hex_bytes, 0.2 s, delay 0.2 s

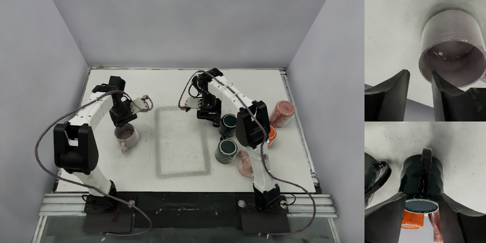R 155 863 539, 12 99 -5, 12 4 99, 42. L -281 854 511, 9 98 19, 39 14 -91, 29. Camera 962, -1 86 51, 100 1 0

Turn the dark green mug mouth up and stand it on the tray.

8048068067FB805807821800800800800800800A66
